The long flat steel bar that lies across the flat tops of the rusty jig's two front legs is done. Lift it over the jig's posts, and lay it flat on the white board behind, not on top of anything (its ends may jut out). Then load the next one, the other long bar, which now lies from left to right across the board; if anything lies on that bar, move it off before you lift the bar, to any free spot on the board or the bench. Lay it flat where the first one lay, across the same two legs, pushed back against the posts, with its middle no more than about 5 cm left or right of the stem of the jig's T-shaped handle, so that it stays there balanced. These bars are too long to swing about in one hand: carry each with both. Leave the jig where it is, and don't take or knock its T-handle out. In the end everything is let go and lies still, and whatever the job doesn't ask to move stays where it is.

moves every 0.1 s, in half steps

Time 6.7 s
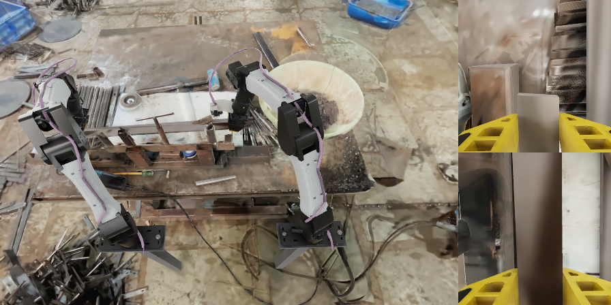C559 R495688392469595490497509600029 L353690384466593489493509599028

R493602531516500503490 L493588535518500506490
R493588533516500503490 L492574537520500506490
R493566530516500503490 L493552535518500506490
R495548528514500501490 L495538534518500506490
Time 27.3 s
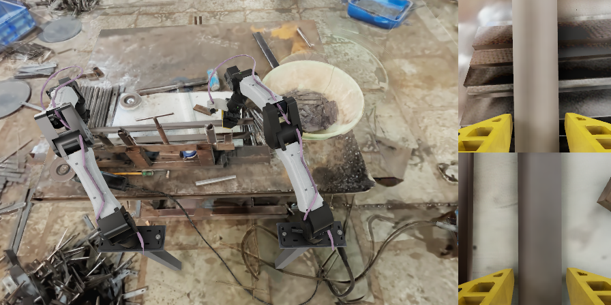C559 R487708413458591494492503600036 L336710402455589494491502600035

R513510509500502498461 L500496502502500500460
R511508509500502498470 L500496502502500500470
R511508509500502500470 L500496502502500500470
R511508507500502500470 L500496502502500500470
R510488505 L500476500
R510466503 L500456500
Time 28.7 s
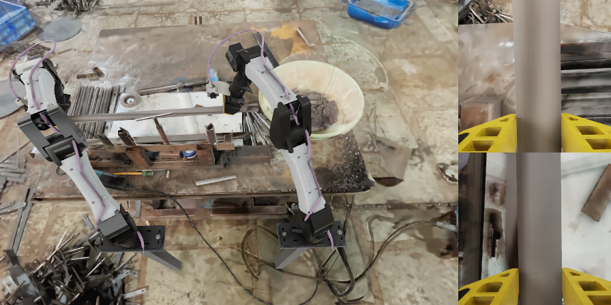C559 R489679406458591497491500600031 L339678392458591495489501599030

R575290425532508499490 L561312472537508508490
R579298423534508499490 L563318470539506508490
R578312413534508501490 L560326457539506508490
R574320400534506501490 L555332447539504510490
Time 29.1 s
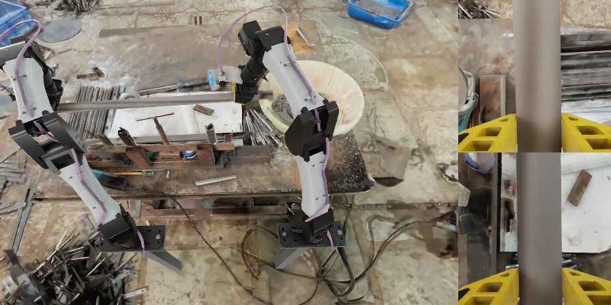C559 R500651397459591512494484599031 L350654386459591510492485599030

R566346392534506503490 L552352435537504509490
R561368387532506503490 L547374428535504509490
R557396383528506503490 L541404422531504509490
R549410384526504502490 L535420423531504509490
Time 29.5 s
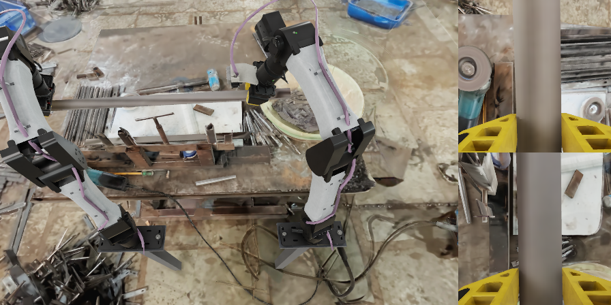C559 R510636381459589522496474597031 L359640373459589520493475597030

R541436381518504502490 L527446422523504508490
R537454381512504503490 L523464424519504508490
R536482389500506502490 L518492431505504509490
R534504397490506501490 L516514437495504508490
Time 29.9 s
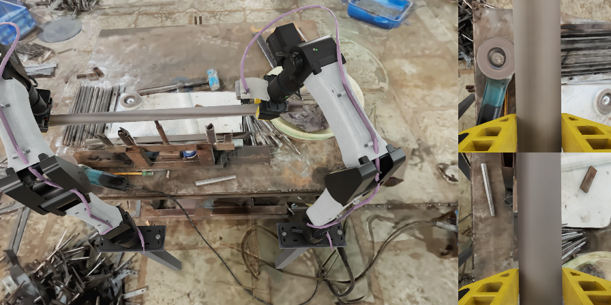C559 R515635365460589521496475597031 L365639358460590519493476597030

R528540418474506502490 L510550457479506508490
R522572436460506502490 L505580466465504509490
R516596461456504502490 L499600488463504511490
R512602483460504502490 L493606507467504511490
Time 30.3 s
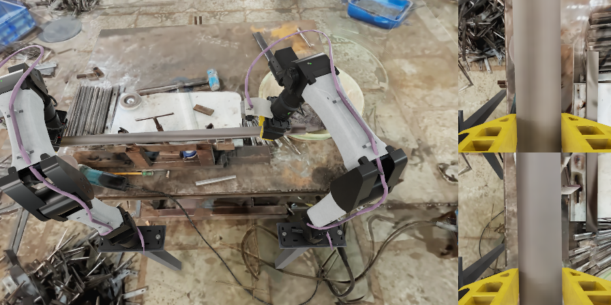C559 R518650358462592500497498600031 L368655350462593499494499600030

R504592502476504504490 L485598527481504512490
R499580514489504505490 L480586538493504511490
R499554516502504504490 L480560544505506513490
R500534520506504505490 L480540546511506513490
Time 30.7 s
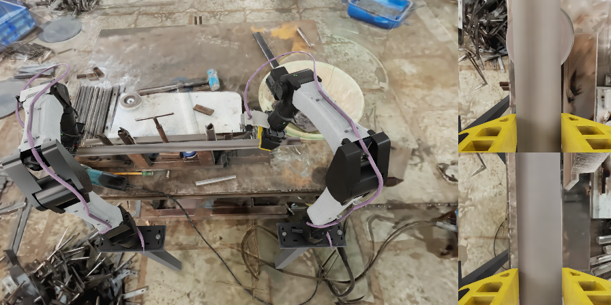C559 R519667360462592491497509600031 L368671353463592489494510599030

R500514520508504505490 L480522542511504513490
R501502516506504505490 L480514540509504513490
R499494506504504502490 L481506532509504513490
R499492506508504503490 L479504528511504513490
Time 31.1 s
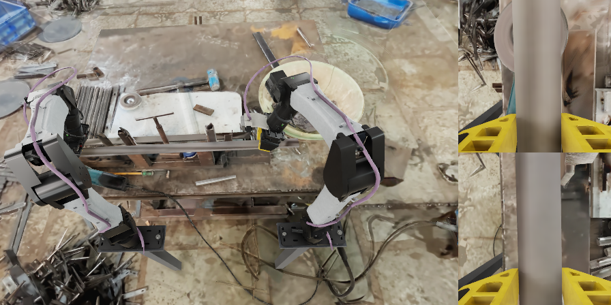C559 R519671362462592489498510599031 L368675355463592488494511599030

R499492506510502503490 L479502526513504513490
R499492506510502503490 L479502526513504513490
R500492504510502503490 L479500526513504513490
R500492504510502503490 L480498524513504513490
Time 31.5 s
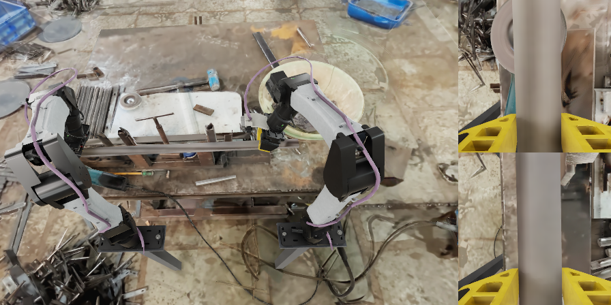C559 R519672362461592489498511599031 L368676356463592489495510599030

R500494504510502501490 L480498522511504513490
R499494506510502501490 L480498522511502513490
R499494506510502501490 L480498522511502513490
R499494506510502501490 L480496520509502513490
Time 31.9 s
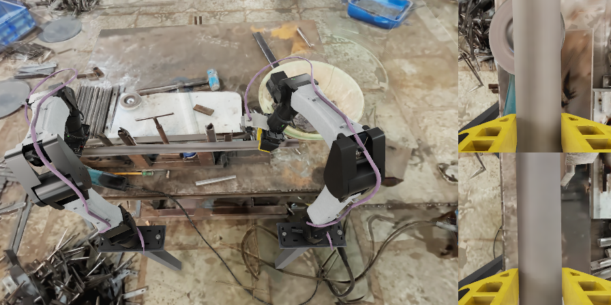C559 R519672362461591490498511599031 L368677356463592490495509599030

R499494506508502501490 L480496520509502513490
R499494506508502501490 L480496520509502513490
R499492506508502501490 L480496520509502513490
R499494506508502501490 L480496520507502513490
R499494506508502501490 L480496520507502511490
